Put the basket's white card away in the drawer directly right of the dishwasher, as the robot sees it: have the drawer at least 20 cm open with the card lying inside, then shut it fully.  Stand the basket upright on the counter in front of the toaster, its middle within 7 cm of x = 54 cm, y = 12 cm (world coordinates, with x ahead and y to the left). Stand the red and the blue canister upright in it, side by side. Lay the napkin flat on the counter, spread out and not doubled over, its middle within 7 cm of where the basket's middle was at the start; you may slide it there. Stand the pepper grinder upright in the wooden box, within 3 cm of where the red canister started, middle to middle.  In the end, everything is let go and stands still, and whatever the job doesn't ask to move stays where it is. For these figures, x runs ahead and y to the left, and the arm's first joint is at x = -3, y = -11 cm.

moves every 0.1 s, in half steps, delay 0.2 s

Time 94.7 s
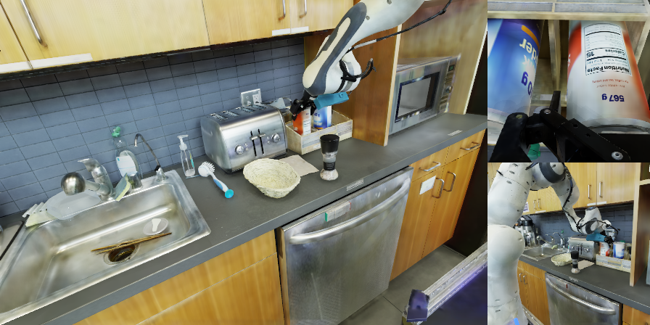C525 R553576500474582551411500455087e610472376

R499500503500502500460
R499500503500502500460
R499500503500502500460
R499500503500502500460
R499500503500502500460
R499500503500502500460
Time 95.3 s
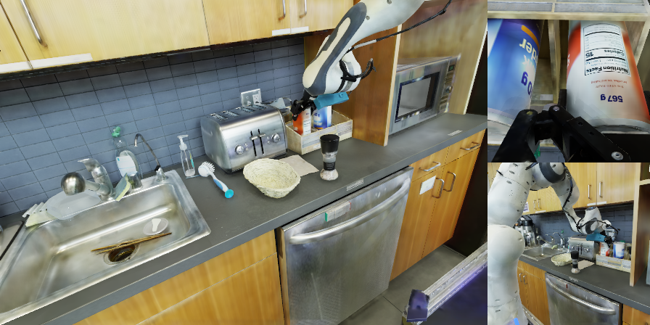C525 R553576500474582551411500455075e610472376

hold
hold
hold
hold
R499484503
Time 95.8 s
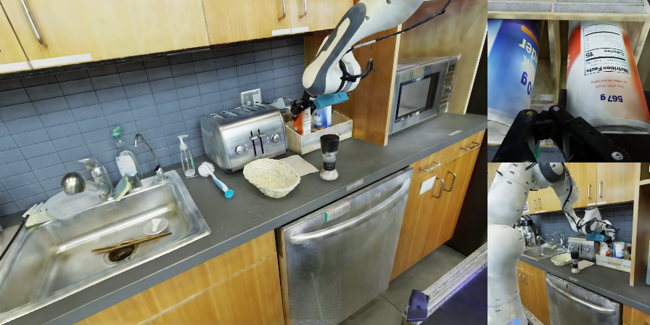C525 R553576500475582551411500455075e609472376

R499470503
R499440503
R499410503
R498382505
R498368505
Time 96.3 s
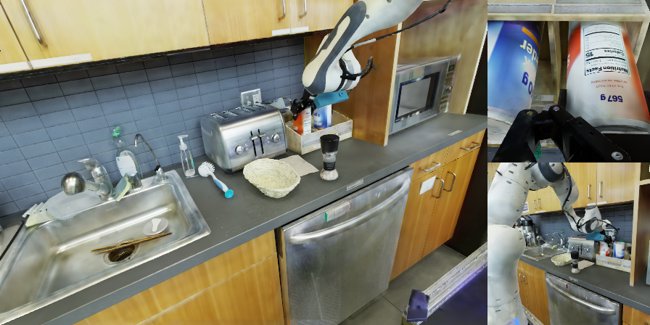C525 R553575500475583550410499456075e609471375

R499380503
R499400503
R499422498
R501438496
R506454481
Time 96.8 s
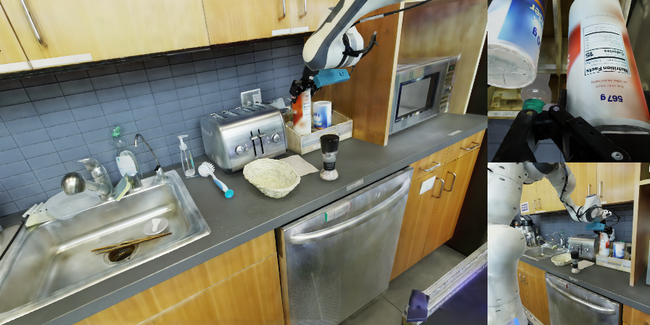C525 R553557500474583550410499456075e613466368

R511462466
R520470439
R527476418
R526476425
R516474415507498502490
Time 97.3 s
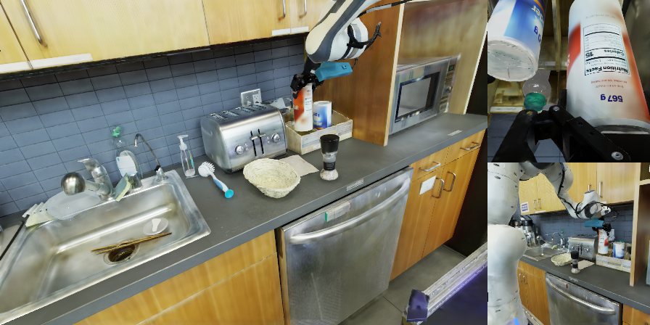C525 R554553495475583549410499456075e615463364

R506474411509496501490
R500476425509496501490
R481478424509496501490
R466478425510498503490
R463478433510498503490
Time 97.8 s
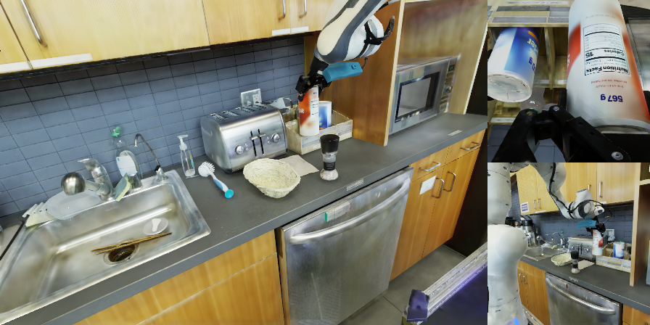C525 R556553481476584548410499456075e620458355

R453480430510498503490
R447480430510498503490
R441480426510496503490
R451478443508496505490
R449478442508496505490
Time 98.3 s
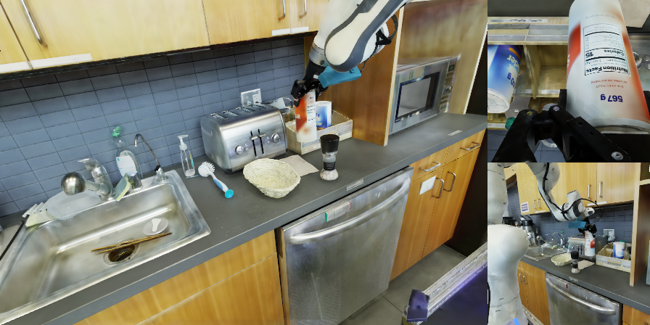C525 R549555468477584549410500457075e622456349

R446478441508496505490
R438478431508496504490
R450478444508496504490
R448478440508496504490
R449480438507496502490
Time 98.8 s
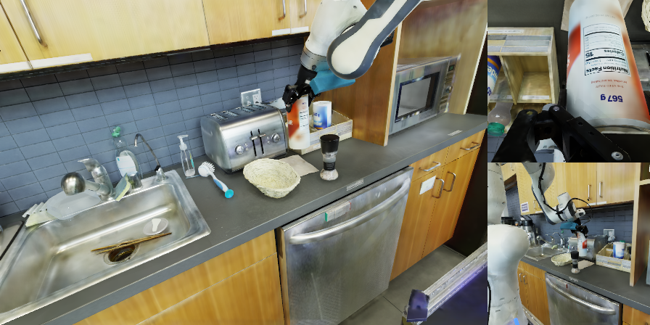C525 R540556456476584549410500457075e623455346

R444482429505496502490
R455480442505496502490
R454482438504500501490
R453484436506502500490
R446486428506506500490
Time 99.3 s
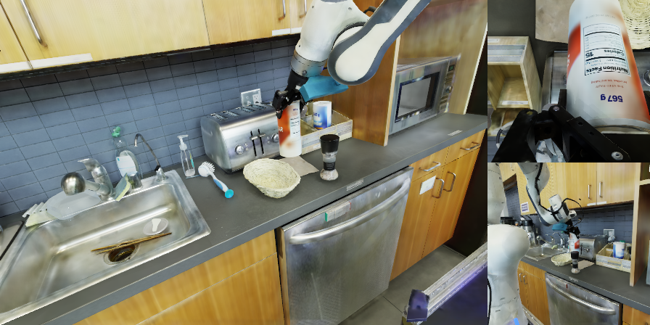C525 R530557445475583549410499457075e623455343

R455482442507504502490
R455486442507510502490
R459488445507516502490
R459492445506520500490
R460488455506516500490
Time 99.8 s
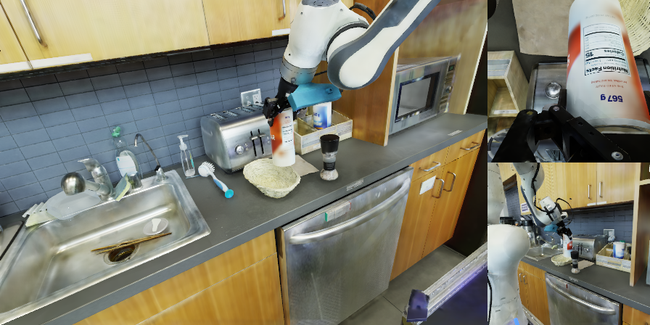C525 R523559433479584550407499462075e621454341

R461484463507514502490
R463484475507514502490
R466486483507512502490
R467488486507510502490
R466490489507508502490
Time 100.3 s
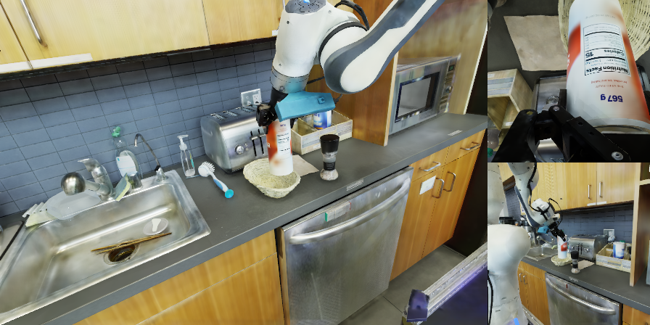C525 R519561423486584553403499475075e620454340

R468490495506504500490
R467490497506504500490
R467488497506504500490
R466490495506504500490
R466490493506502500490
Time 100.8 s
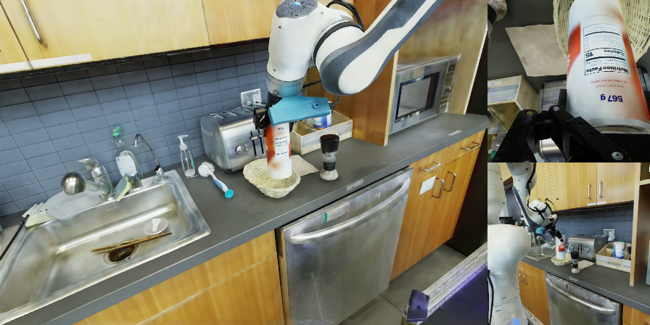C525 R518562420490583554402500482075e619455339

R467488497
R471486502504498501490
R474484505504496501490
R475484507504496501490
R477484506504496501490
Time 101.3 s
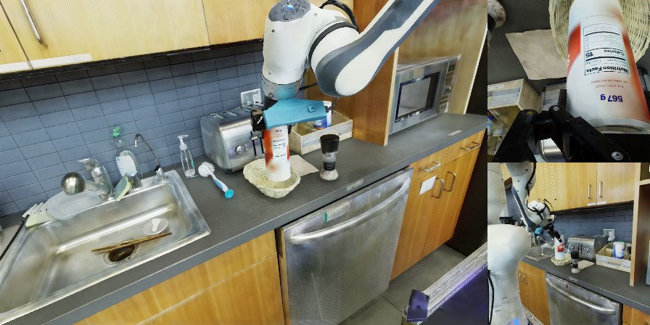C525 R516563418492583555401500485075e617455340

R477486506504496501490
R479488506504496501490
R487492505
R493498505
R499500504
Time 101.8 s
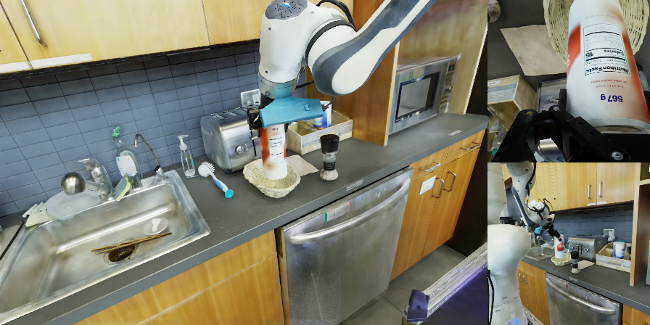C525 R514561418491583556401500484075e617455340

R504500505
R503500503
hold
hold
hold
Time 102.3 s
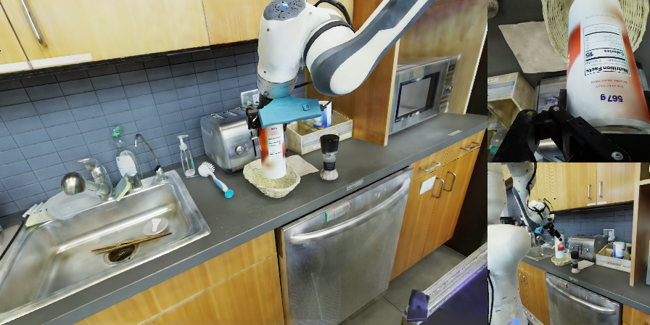C525 R513561419491582556401500484075e616455341

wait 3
R501514497
R502526499
R501546497
R501556497
R499558496
R499544496
